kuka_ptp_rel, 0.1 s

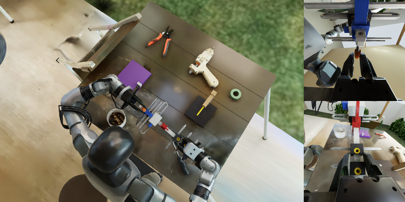R joints -26 -75 19 2 54 -17 72, 247 -135 130, 12 93 -34, 99 -6 16, 30. L joints -56 77 -32 -11 101 -2 63, 238 46 252, -8 -100 4, 98 -7 16, 12. Camera 51 -151 1237, 23 19 -96, 61 -79 -1

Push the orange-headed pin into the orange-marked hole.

R: GRIP(0.0)
L: PTP_REL {A1 0.25, A2 0.43, A3 0.01, A4 -0.05, A5 0.21, A6 0.17, A7 0.10}
L: GRIP(0.0)
